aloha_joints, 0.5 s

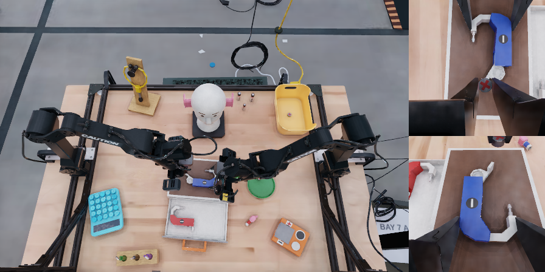R joints 9 102 46 10 9 10, -41 -33 59, 5 71 -71, 100 -7 -1, 64. L joints -3 98 65 -32 0 -1, -23 65 102, -2 -42 -91, -100 5 0, 15. Camera -308 -17 1031, 40 2 -91, 1 -100 -1
[-0.050, 1.713, 1.135, -0.560, -0.006, -0.013, 0.19, 0.156, 1.778, 0.808, 0.169, 0.154, 0.175, 0.80]

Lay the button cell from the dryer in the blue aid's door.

[-0.101, 1.770, 1.132, -0.494, -0.020, -0.046, 0.00, 0.156, 1.778, 0.808, 0.169, 0.154, 0.175, 0.29]
